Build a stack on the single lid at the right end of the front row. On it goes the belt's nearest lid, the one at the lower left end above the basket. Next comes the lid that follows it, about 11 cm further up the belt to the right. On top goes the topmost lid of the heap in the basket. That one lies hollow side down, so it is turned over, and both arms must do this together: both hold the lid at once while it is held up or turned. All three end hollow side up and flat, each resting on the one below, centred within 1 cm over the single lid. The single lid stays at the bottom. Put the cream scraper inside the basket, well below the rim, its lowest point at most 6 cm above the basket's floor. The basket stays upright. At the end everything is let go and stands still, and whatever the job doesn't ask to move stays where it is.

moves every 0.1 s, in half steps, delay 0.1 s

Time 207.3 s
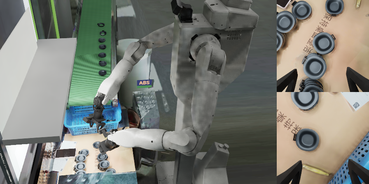C535 R427832617478596480430499571069e500731703 L450823562469587539581502559073e560743494 E494561

R502502506
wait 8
R500496500
hold
R500496500
hold
hold
hold
hold
hold
hold
R498498506
R496498510
R495496516500502500500
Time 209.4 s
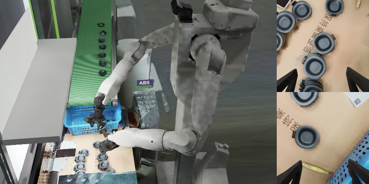C535 R428832618479596480430500571069e500731704 L450823562469587539581502559073e560743494 E494561

R493496518
R493496520
R491496522
R493498520
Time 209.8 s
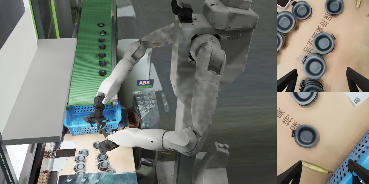C535 R428832619480595478430501571069e501731705 L450823562469587539581502559073e560743494 E494561

R493498518
R493498516
R495500516
R495500516
R493500516
R495500516
R497500514
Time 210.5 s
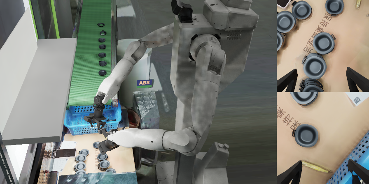C535 R428832619480595478430501571069e501731705 L450823562469587539581502559073e560743494 E494561

R496500512
R498500508
R498498504
hold
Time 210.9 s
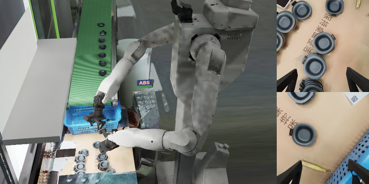C535 R427832621480596479430501571069e501730706 L450823562469587539581502559073e560743494 E494561

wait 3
R498498506
R498498508
R498498512
R498498512
R500498506
hold
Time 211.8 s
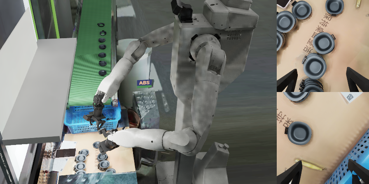C535 R426832623479596480430500572069e501730706 L450823562469587539581502559073e560743494 E494561

R507496470500500498500
R512496441
R515510421500510496506e507536438
R520524403496520494506e517550423
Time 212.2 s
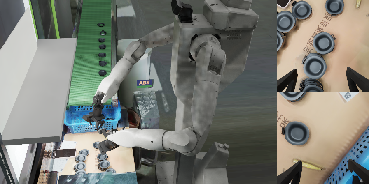C535 R425833622478596486433496575072e501732702 L450823562469587539581502559073e560743494 E494561

R532526407492516492500
R535534419492512492506
R521534433494514494505
R508530448496514498500
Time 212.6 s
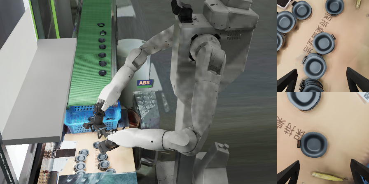C535 R428841611480597488443498582079e503739691 L450823562469587539581502559073e560743494 E494561

R512516447494508498500e498504458
R512514455492504498500e495498468
R506510462494500498500
R497504466494500500500
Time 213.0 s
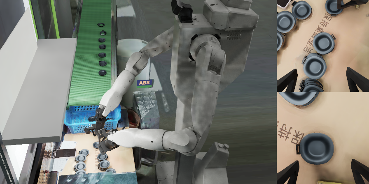C535 R431848609481598489447499585079e504742685 L450823562469587539581502559073e560743494 E494561

R499502468494500500500
R503500464492500500500
R507502464492498500500
R505504466494498500500
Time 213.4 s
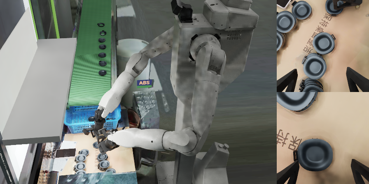C535 R429850609480597489448499585079e504742682 L450823562469587539581502559073e560743494 E494561

R505504468494498500500
R505498466492498500500
R509492466492498498500
R507490470494500498500
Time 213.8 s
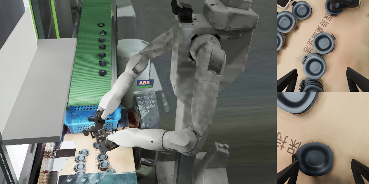C535 R428851608479597489447499585079e504742680 L450823562469587539581502559073e560743494 E494561

R507490470
R507490470494498500500
R509490468494498498500
R507492476
R505494484
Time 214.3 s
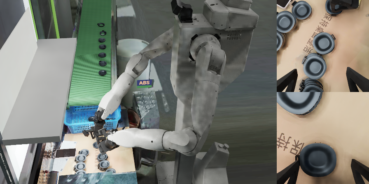C535 R429851606480597488447500585079e504742680 L450823562469587539581502559073e560743494 E494561

R502496494
hold
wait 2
R498502498498500500500
R494506496
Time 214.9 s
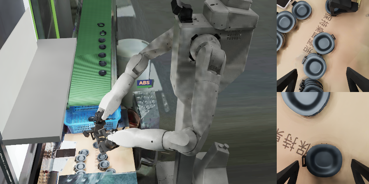C535 R430851604480597486447501584079e505742679 L450823562469587539581502559073e560743494 E494561

R494506498
R496504492
R498508490500500502500
R498506492
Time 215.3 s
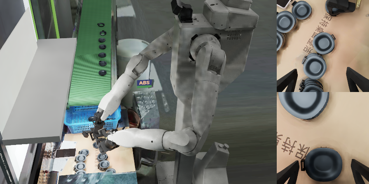C535 R428852604480597486447502585079e505743676 L450823562469587539581502559073e560743494 E494561

R500508494
R498512498
R498508498
R500504498
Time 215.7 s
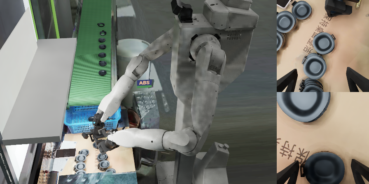C535 R428855604480597486448501585079e505743674 L450823562469587539581502559073e560743494 E494561

R500504498e510508494
R500504498e510508494
R506506498
R506506500
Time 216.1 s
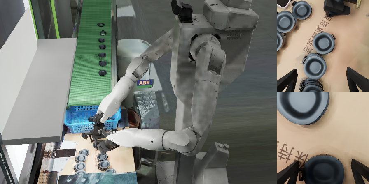C535 R427856603479597486448501585079e506744672 L450823562469587539581502559073e560743494 E494561

hold
R500502498
hold
R502502498
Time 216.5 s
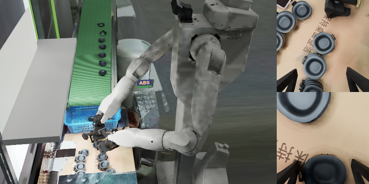C535 R428856603479597486448501585079e507745672 L450823562469587539581502559073e560743494 E494561

R500502500
R500504500
R500500500500500500500
hold
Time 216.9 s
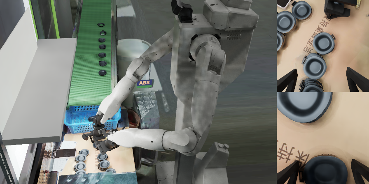C535 R428857603480597486448502585079e507745671 L450823562469587539581502559073e560743494 E494561

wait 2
R500502500500500500495
R500504500500500500495
R500504500500500500490
R502502500500500500490
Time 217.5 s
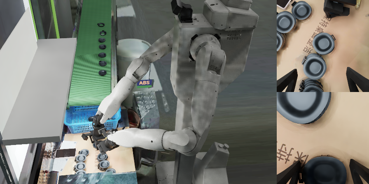C535 R427857603480597486448502585072e507745670 L450823562469587539581502559073e560743494 E494561

R506502502500500500490e504504504
R506502504502500500490
R500500500500500500500
R500500500500500500504
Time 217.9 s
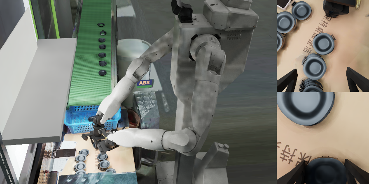C535 R427856602480597485448503585058e507744670 L450823562469587539581502559073e560743494 E494561

R498500506502500500505
R498498504
R498498504
R498496502
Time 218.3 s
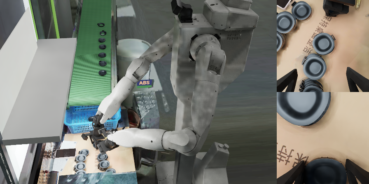C535 R427857603480597485448502585062e507744670 L450823562469587539581502559073e560743494 E494561

R498496502
R498498502500500502510
R498500502500500502510
R502500500500500500490
R504500498500500500490
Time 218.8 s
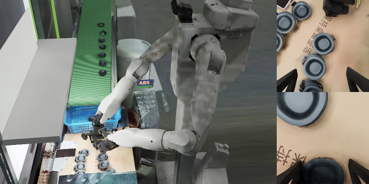C535 R427857603480597485448502585065e507744670 L450823563469587539581502559073e560743494 E494561

R502500500500500500490
R502500502500500500490
R502500500500500500495
R502500502500500500490
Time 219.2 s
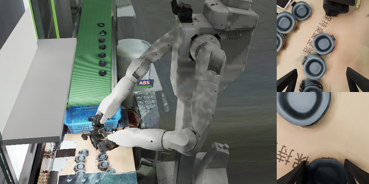C535 R427857603480597485448502585058e507744670 L450823563469587539581502559073e559743494 E494561

R502500502500500500495
R500500502500500500495
R502488500500500500495
R500476502500500500505
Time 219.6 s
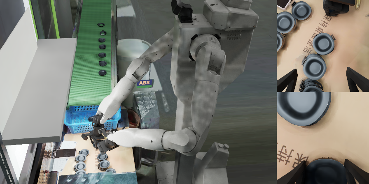C535 R427856603479597485448502585058e506744672 L450823563469587539581502559073e559743494 E494561

R502444496
R494420504
R490440508
R486468511
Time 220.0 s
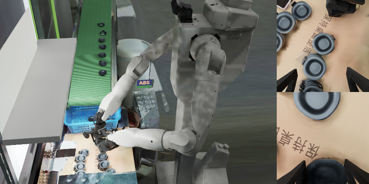C535 R430848601481597485447503585058e506744678 L450823563469587539581502559073e560743494 E494561

R490488506
R494488496
R494488496
R494490496
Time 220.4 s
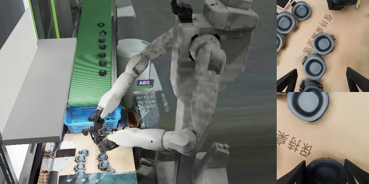C535 R428847603480597485448502585058e505743680 L450823563469587539581502559073e560743494 E494561

R496492498
R498494498
R500494498
R500496500
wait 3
R504452510
R511408520
R514388539500498500500
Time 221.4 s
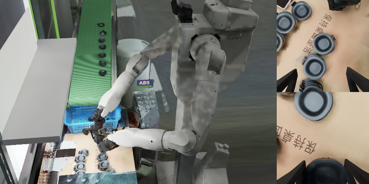C535 R431839601481597484447504584058e505741686 L450823562469587539581502559073e560743494 E494561

R509398572504496500500
R514432586506492500500e484444603
R515458583506488500500e480436591
R509464582506486500500
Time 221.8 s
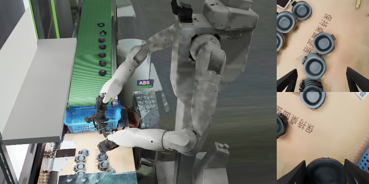C535 R436826614483598487441500581058e503735703 L450823562469587539581502559073e560743494 E494561

R496468548502492502500
R504478552504492500500
R517486561506488498500e494454550
R527484569506484496500e497446560
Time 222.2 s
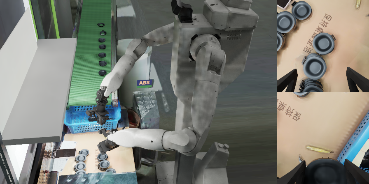C535 R438822624485598487435500576058e503727714 L450823562469587539581502559073e560743494 E494561

R502480556504492502500
R487482563502498504500
R501496562502496502500
R511502560502494498500
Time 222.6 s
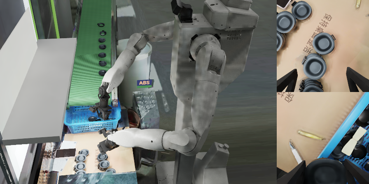C535 R439820636485598489431498573058e503722722 L450823562469587539581502559073e560743494 E494561

R508504554
R500510540
R497516524
R499518514
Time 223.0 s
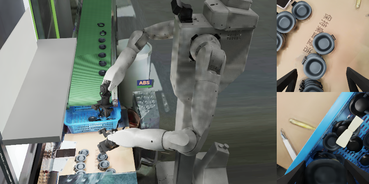C535 R440823644486599490431498572058e505720727 L450823562469587539581502559073e560743494 E494561

R502518510
R502514508e512514499
R502512506e512516499
R510518508
